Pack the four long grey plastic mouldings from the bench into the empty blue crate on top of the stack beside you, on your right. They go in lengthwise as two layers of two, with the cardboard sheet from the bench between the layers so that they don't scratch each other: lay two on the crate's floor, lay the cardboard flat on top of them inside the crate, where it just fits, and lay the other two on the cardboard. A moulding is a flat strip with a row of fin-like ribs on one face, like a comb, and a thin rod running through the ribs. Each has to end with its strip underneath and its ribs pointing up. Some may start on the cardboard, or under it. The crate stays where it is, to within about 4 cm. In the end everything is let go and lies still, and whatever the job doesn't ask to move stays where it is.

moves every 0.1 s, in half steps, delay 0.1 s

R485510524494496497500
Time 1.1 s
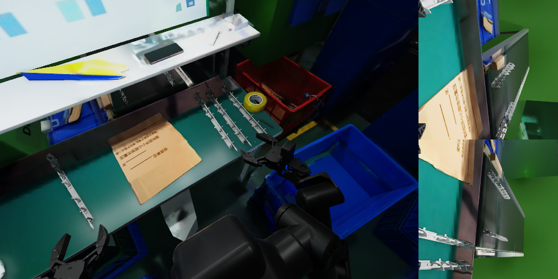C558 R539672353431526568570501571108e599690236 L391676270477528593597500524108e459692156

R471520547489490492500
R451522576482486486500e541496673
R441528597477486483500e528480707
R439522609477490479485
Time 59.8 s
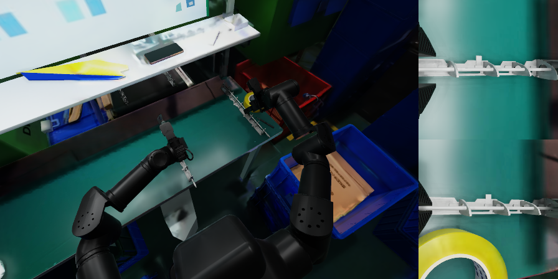C558 R557711427477588541587500549005e591643325 L457710363478589541588500548031e422646263

hold
R496498501
R496498501
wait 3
R498472502 L500474500
R500446502 L500446500
R509410498 L496418499
R522392490502502502495 L493410497
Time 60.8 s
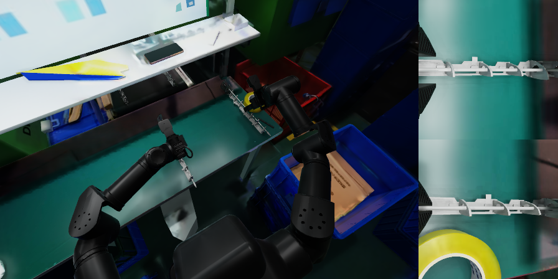C558 R556704426477589540587500549005e592640325 L457703363478589540588500548031e420643262

R558412470504506509495 L460426472504500501500
R589444450506508513495 L432446449508500501500
R624480436502510509495 L411470432508498501500e407478421
R618492433502510509495 L414478427508500501500e413478412
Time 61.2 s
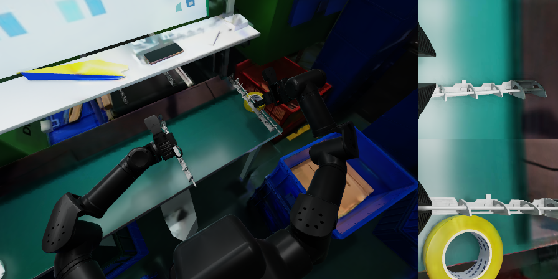C558 R568689418472586543589506546005e606634317 L446689356478587543587498549031e410638255

R621502429503514507495 L408484424507502503500
R628508426502516502495 L411488422507502503500
R636520416495520495495 L410484424507500503500
R631524407493526495495 L412484425508500501500
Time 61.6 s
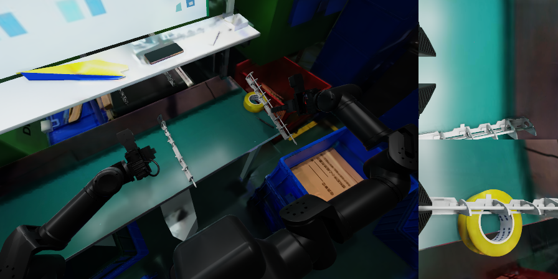C558 R589686405469582548592512538005e625614296 L426685341476584549587496549031e394635235

R612512411496532499495 L410484426508502501500
R606506410496536499495 L408484426506500501500
R601506409496540499495 L408482426506500501500
R597504408496544499495 L406480427508500501500
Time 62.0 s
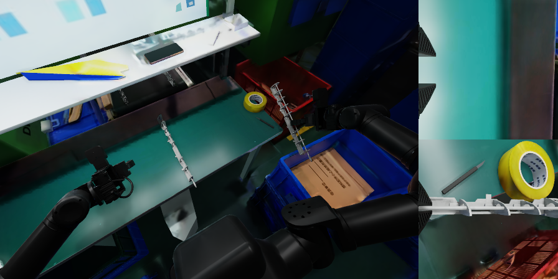C558 R611689387482584551598512514005e630599278 L407682326476581553587494549031e386634212

R593506406494546499495e496456422 L406480427508498501500
R591506405493550497495e489456429 L408480428508498501500
R594508402491552494495 L424484439508500501500
R589508403493552497495 L438488452
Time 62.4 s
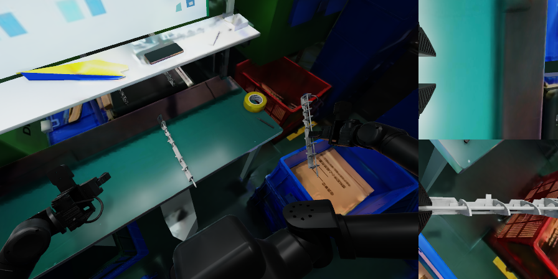C558 R630690368502586550597510479005e629591262 L388677311475578558587491548031e386632191

R591506405494552497495 L470494474
R589506405494552497495 L487496493
R591504407495552495495
R593504408495552495495
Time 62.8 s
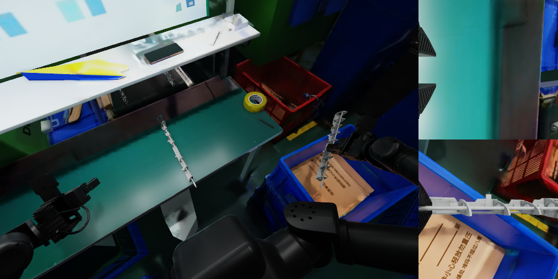C558 R649692348522588541582506443005e627587251 L382676307475577559587491549031e387631184

R593504408496552497495e484482475
R595506408496552497495e487484481
R591516405495544495495
R582524408497536495495
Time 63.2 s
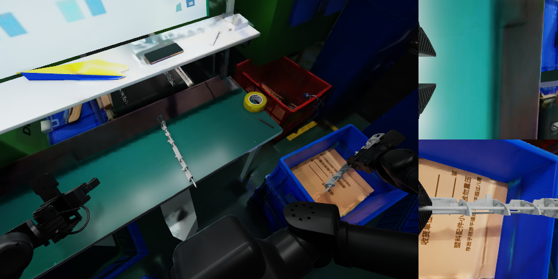C558 R667693330537589528557502418005e625585245 L382676307475577559587491548031e387631184

R559528424498524498495
R542528441500512500495
R522516472
R510504488
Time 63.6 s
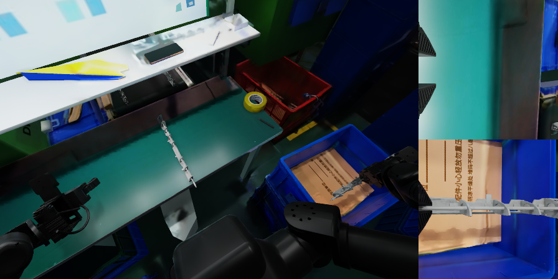C558 R678698316541589521544500410005e625586242 L382676307475577559587491548031e387631184

hold
hold
R504498501
R504498501
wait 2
R504518501
R504538499498502500495
R500564498
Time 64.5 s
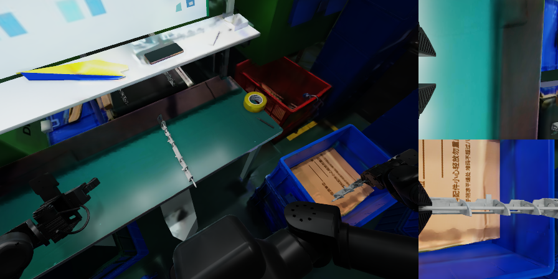C558 R679701316542588521544501410005e626588242 L382676307475577559587491548031e387631184

R500578500
R496594497
R496602499
R496604497
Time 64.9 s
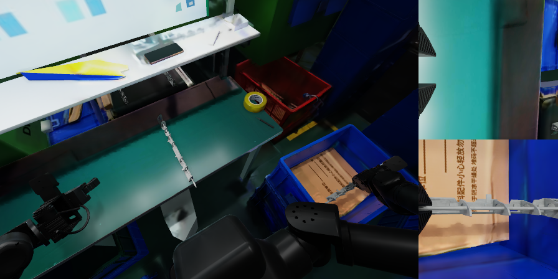C558 R680717316542588520543500410005e631596249 L382676307475577559587491548031e387631184

R496604497
R496604497e519558561
R496604499e514560566
R497604495
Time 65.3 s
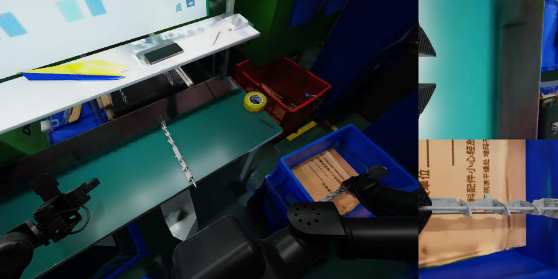C558 R680737316542588521543501410005e636608259 L382676307475577559587491548031e387631184

R497604495
R496592497
R496580499
R500556498
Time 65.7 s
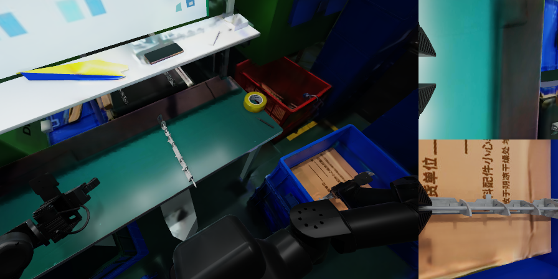C558 R679757316542589520543500410005e637621270 L382676307475577559587491548031e387631184

R498540500
R500520500500500498514
R498508502500500500505
R498502500500500500525
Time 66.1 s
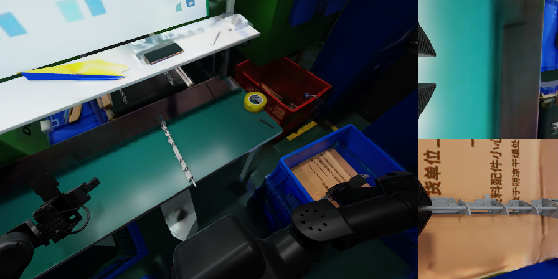C558 R679763316542588520543500410009e636626276 L382676307475577559587491548031e387631184

R500500500500500500521
R498500500500500500516e503504486
R498500500500500500506e503504486
hold
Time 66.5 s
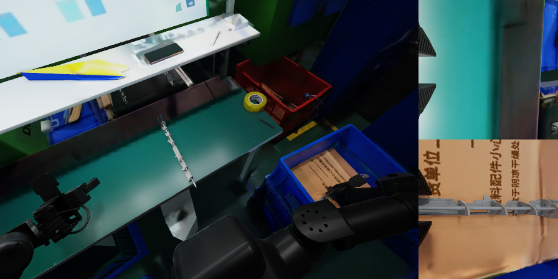C558 R679763316542588520543500410030e636626275 L382676307475577559587491548031e387631184

hold
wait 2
R494470501
R489438504
R470406517502500502500
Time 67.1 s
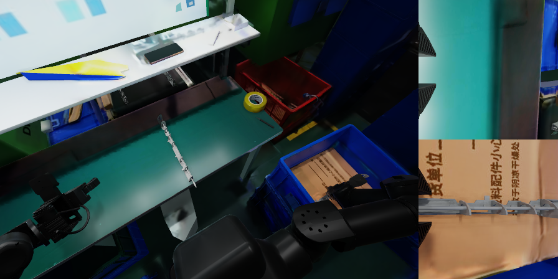C558 R678760316542588520543499410031e637624271 L382676307475577559587491548031e387631184

R450390525
R429392540502496502500
R416400545502494502500
R403412551503494505500e488448488
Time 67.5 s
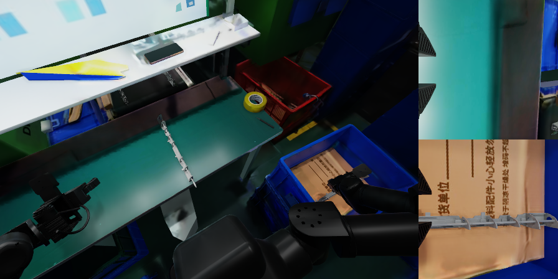C558 R667739320541589519544499410031e637611261 L382676307475577559587491548031e387631184

R399420552503494505500e488458498
R393428549501490504500
R389432550501488504500
R383438547503484505500
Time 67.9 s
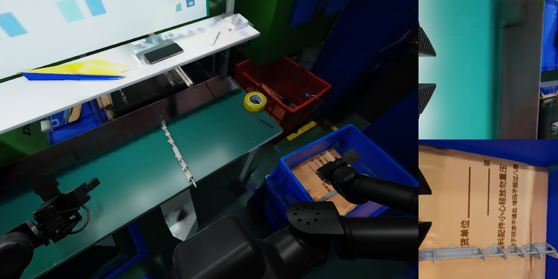C558 R646723329537590522548501413031e635604259 L382676307475577559587491548031e387631184

R379442547505478507500
R378446540507474507500
R375448540509472508500
R371454535507468507500e495490517
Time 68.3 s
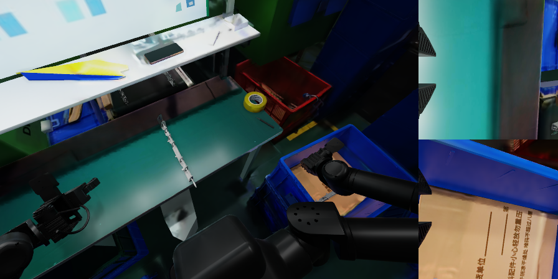C558 R622712337530591529561505421031e634602260 L382676307475577559587491548031e387631184

R369456534507462507500e496492524
R369462526507460507500
R369464526508458510500
R365466526508456510500
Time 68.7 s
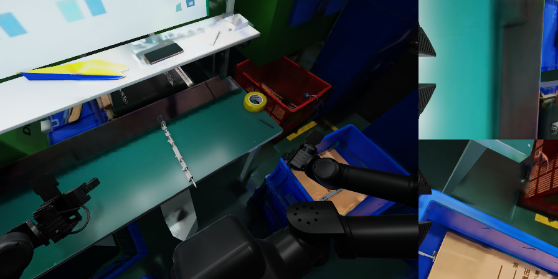C558 R596704343516590540579513440031e634602264 L382676307475577559587491548031e387631184

R365466526510456510500
R363468523510456510500
R363468523509456508500
R362470521507458507500e488528575
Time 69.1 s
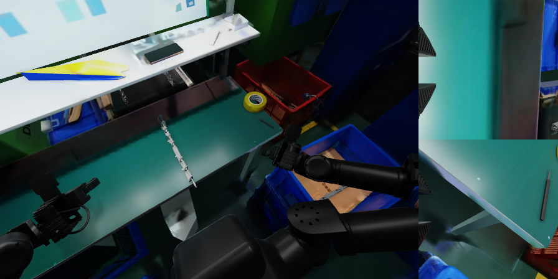C558 R569698348496588547593521469031e634607272 L382676307475577559587491548031e387631184

R363472523507460505500e482536584
R366478520506462503500
R362478519506464503500
R360478519504466503500
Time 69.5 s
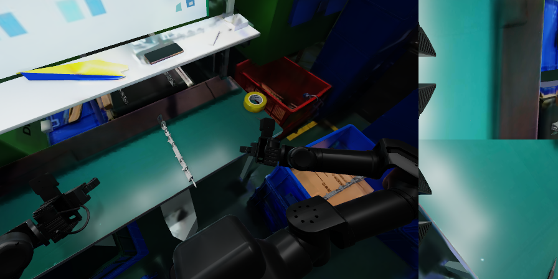C558 R542693352481586547597524497031e629616289 L382676307475577559587491548031e387631184

R360480519504466503500
R360480519504470501500
R360482519502472498500
R355484515500472498500
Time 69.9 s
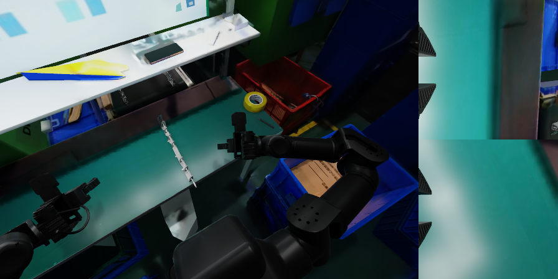C558 R515690356472586543596522519031e615633310 L382676307475577559587491548031e387631184

R357484516501476496500e364574576
R357490514501476496500e358554563
R355494512499476496500
R365502513499480494500
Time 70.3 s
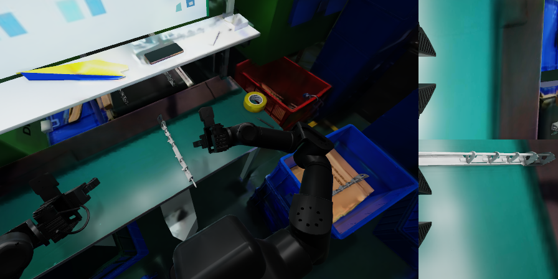C558 R487688359468587538591518537031e589646324 L382676307475577559587491548031e387631184

R366508511501482494500
R397518507501488496500
R424524502500492498500e433486508
R463516503e471486505
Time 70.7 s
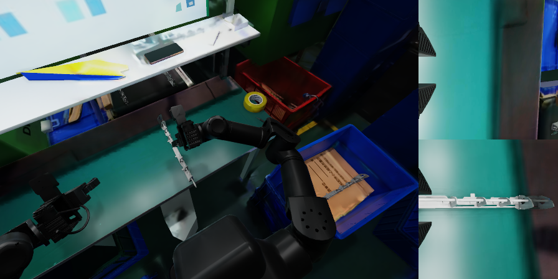C558 R463691361467588535587514547031e566647329 L382676307475577559587491548031e387631184

R487502502
hold
hold
hold
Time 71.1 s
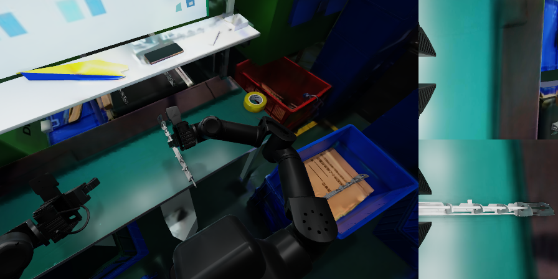C558 R461692361467588535587513548031e562646329 L382676307475577559587491548031e387631184

R491522502498500502500
R487544506498502502500
R489562506
R487566504498500502500
R489560502
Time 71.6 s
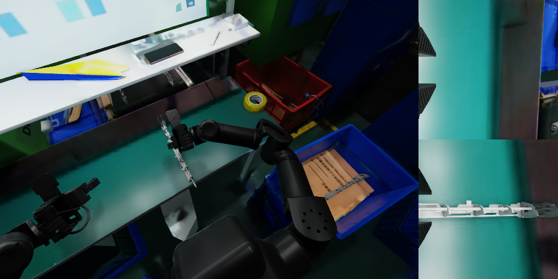C558 R458700363466587535587515547031e561648329 L382676307475577559587491548031e387631184

R493552503
R494540499
R496532497
R499518496500500498469
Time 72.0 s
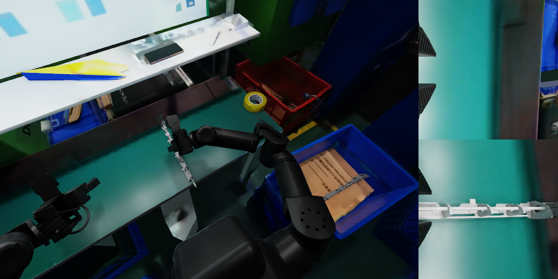C558 R456709364466587534587516547031e560652328 L382676307475577559587491548031e387631184

R501508496500500500469
R500502500500500500478
R502502500500500500495
R502502500500500500495
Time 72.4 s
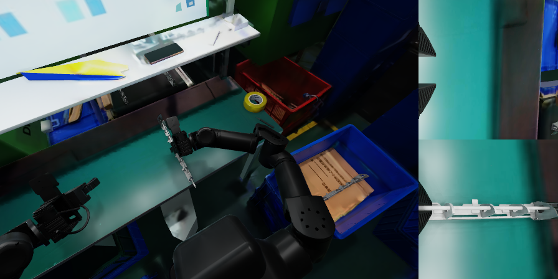C558 R456711363466587535587516547005e559652327 L382676307475577559587491548031e387631184

R502502500500500500495
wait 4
R500474500
R500446500
R514408501500502502495
R530388502
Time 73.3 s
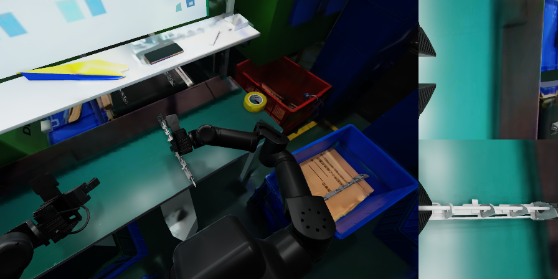C558 R457705362467588534587515546005e561650328 L382676307475577559587491548031e387631184

R574414506503506505495
R608446502503510507495
R632478500499512504495
R631486496499512504495
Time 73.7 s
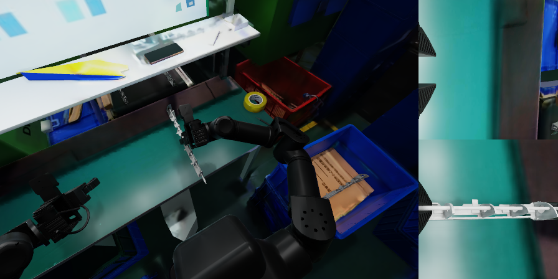C558 R474690363466587536589517542005e577645328 L382676307475577559587491548031e387631184

R631490496501512504495
R631494496501512504495
R633496496500514502495
R635496497500516502495
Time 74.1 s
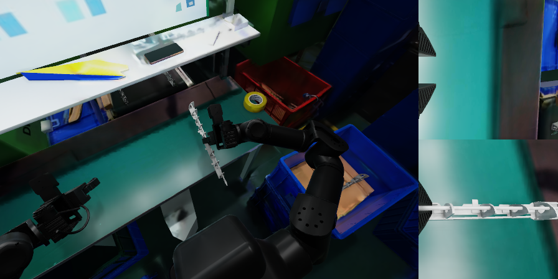C558 R501689362467586539592520534005e603640318 L382676307475577559587491548031e387631184

R633496496502518502495
R637498495502522500495
R638500493500526498495
R638504491499528496495
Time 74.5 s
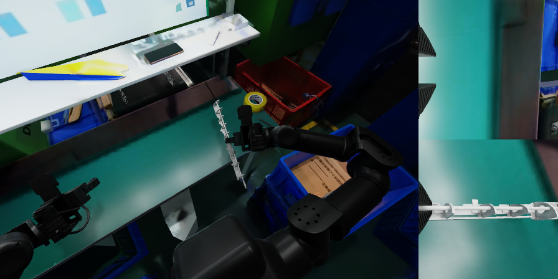C558 R528688362471585545595522521005e623625301 L382676307475577559587491548031e387631184

R636504491499532496495
R636504491501536496495e524406405
R634504489501540496495e511412410
R637508485499542494495
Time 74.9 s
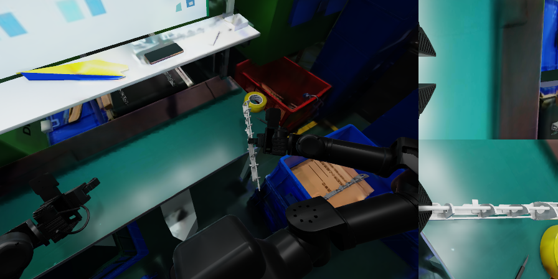C558 R556688361484585551598520497005e631608281 L382676307475577559587491548031e387631184

R633508486497544495495
R634506489497544495495
R634504493499542496495
R634506493500542498495
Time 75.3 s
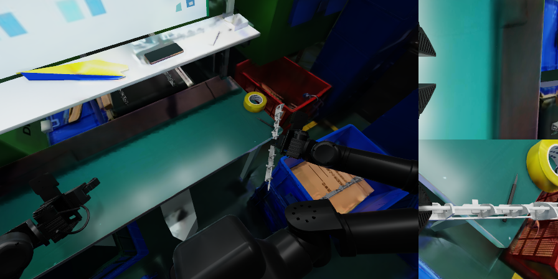C558 R583690359503586551593516467005e632598268 L382676307475577559587491548031e387631184

R633504495500540500495e489468461
R633504495498540500495e487470469
R637504495498538498495
R633506495498536500495
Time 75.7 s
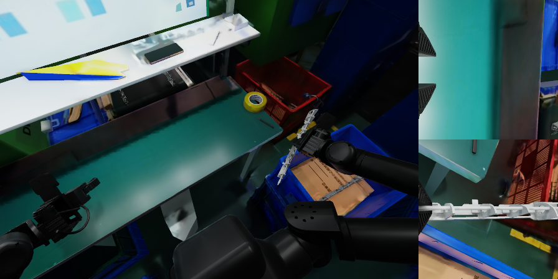C558 R610691358518586548580515442005e630593260 L382676307475577559587491548031e387631184

R635506495498536502495
R635506497499536504495
R634508493500534502495
R632510490500534502495
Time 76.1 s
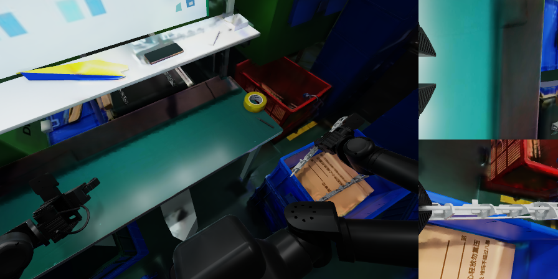C558 R638692357529587541563515424005e630592257 L382676307475577559587491548031e387631184

R626518481499532504495
R621524474499528504495
R589530468498518502495e512528490
R558532464500512500495e514528482
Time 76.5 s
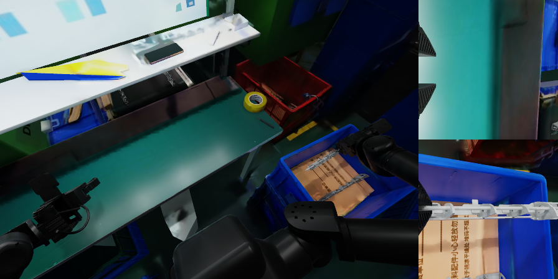C558 R663695352536587534546515412005e631594258 L382676307475577559587491548031e387631184

R520522479502506502495
R505506495
hold
hold
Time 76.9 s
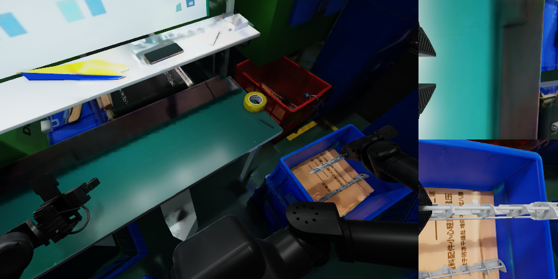C558 R668699348537587532542515411005e633597256 L382676307475577559587491548031e387631184

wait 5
R498520502
R498540502
R496566497498498502495
R498580498
R501592496e514546531
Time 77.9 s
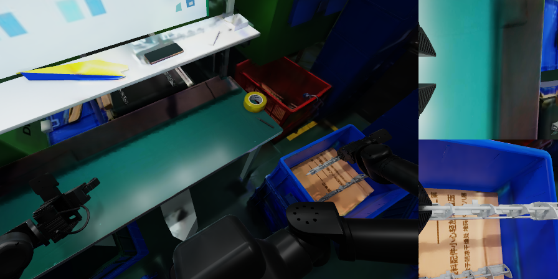C558 R668708350535587533543516411005e634601259 L382676307475577559587491548031e387631184

R501600496e511552537
R499604496
R499604494
R499602494
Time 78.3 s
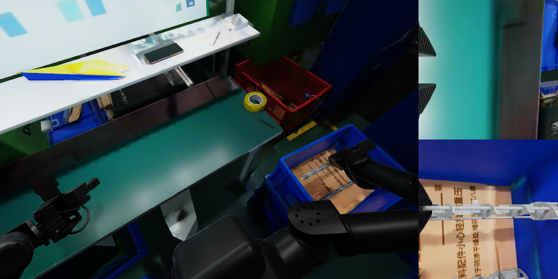C558 R668727350535587533543516411005e636611268 L382676307475577559587491548031e387631184

R499604494
R501604494
R501602492
R501590494
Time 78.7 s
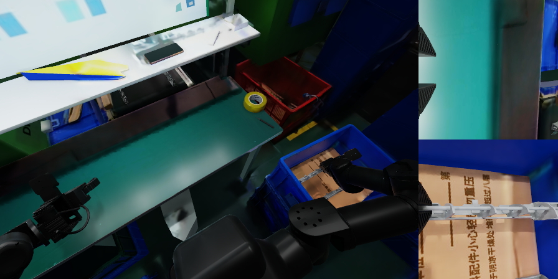C558 R668748350535588533543517411005e635621279 L382676307475577559587491548031e387631184

R501578494
R503556494
R505540495
R505520497500500498514
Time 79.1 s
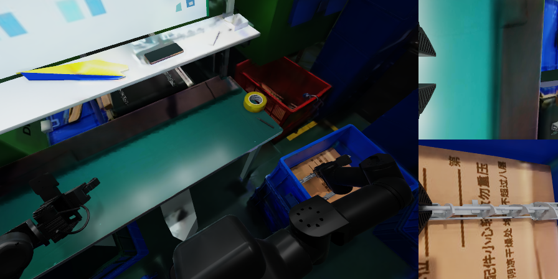C558 R667762349535588533543516411005e631629289 L382676307475577559587491548031e387631184

R503506496500500498505
R503500496498500500525
R501500496498500500521e507504487
R505498497500500500516e507504487
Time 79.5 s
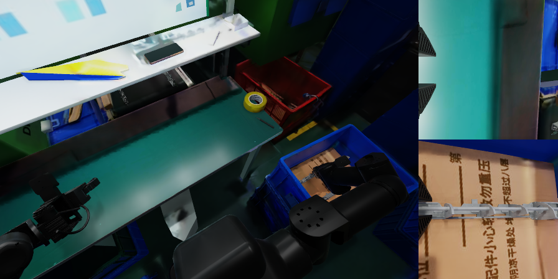C558 R667764349535588533544516411021e630631290 L382676307475577559587491548031e387631184

R502500498500502500506
hold
hold
hold
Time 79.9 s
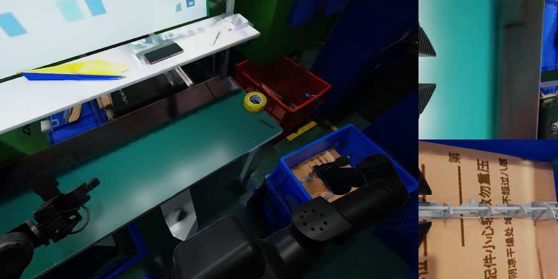C558 R668764349535588533543516411031e631631288 L382676307475577559587491548031e387631184

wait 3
R500470498
R500442498
R502408502
R497390504
R501378504
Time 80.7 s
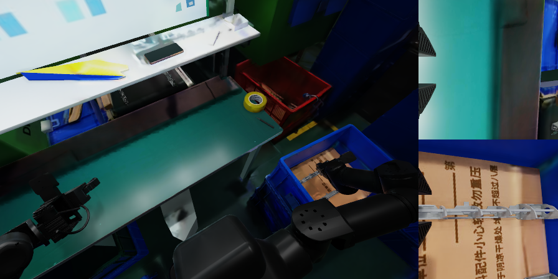C558 R668750349536588531543514411031e635624278 L382676307475577559587491548031e387631184

R499378504
R501376504
R501376504
R501374504
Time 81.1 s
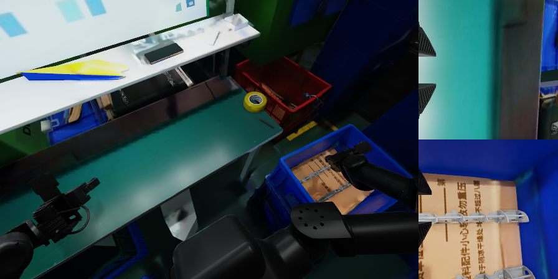C558 R668726349535588532543515411031e637613264 L382676307475577559587491548031e387631184

R501374504e486440455
R501376504e483444458
R504378501
R504400503
